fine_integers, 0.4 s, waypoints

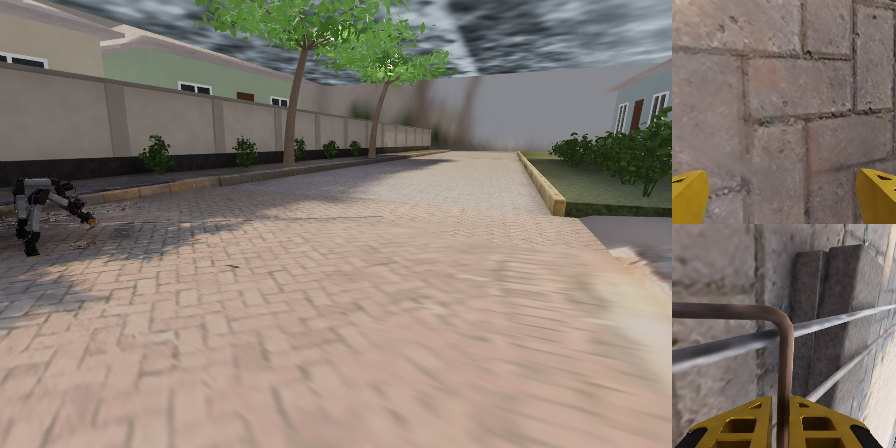R 441 -96 119, 76 -12 -64, 61 -21 76, 4. L 335 254 218, 23 -44 -87, -39 -86 34, 71. Camera -216 -3563 759, 69 69 -22, 71 -71 0
44125,-9595,11877,19101,14548,7777,405,33512,25379,21809,26506,-4716,4393,7053

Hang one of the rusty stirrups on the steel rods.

50152,-10347,11744,19711,15120,8920,0,33510,25349,21825,26485,-4718,4398,7104
